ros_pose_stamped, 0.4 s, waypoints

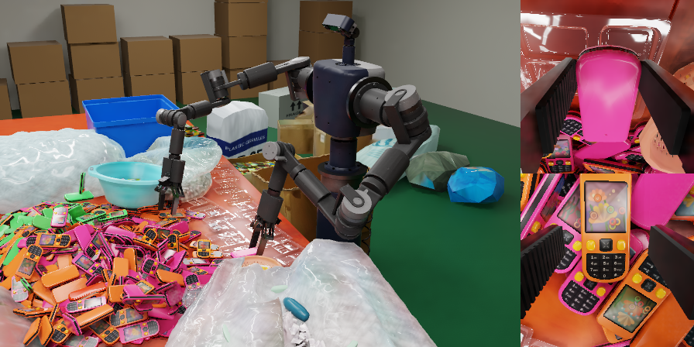R 660 -99 86, 23 16 -96, 55 -84 -1, 58. L 435 239 56, 31 3 -95, -11 99 -1, 43. Camera 946 1676 875, -32 -88 -34, -94 34 0
right_pose: {position: {x: 0.6604, y: -0.0991, z: 0.0863}, orientation: {x: -0.948, y: -0.283, z: -0.135, w: 0.045}}
right_gripper: {position: 0.0580}
left_pose: {position: {x: 0.4346, y: 0.2391, z: 0.0558}, orientation: {x: -0.053, y: 0.986, z: 0.004, w: 0.158}}
left_gripper: {position: 0.0434}

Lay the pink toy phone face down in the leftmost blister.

right_pose: {position: {x: 0.6641, y: -0.0985, z: 0.0723}, orientation: {x: -0.949, y: -0.279, z: -0.139, w: 0.043}}
right_gripper: {position: 0.0594}
left_pose: {position: {x: 0.4346, y: 0.2449, z: 0.0500}, orientation: {x: -0.053, y: 0.987, z: 0.006, w: 0.153}}
left_gripper: {position: 0.0321}
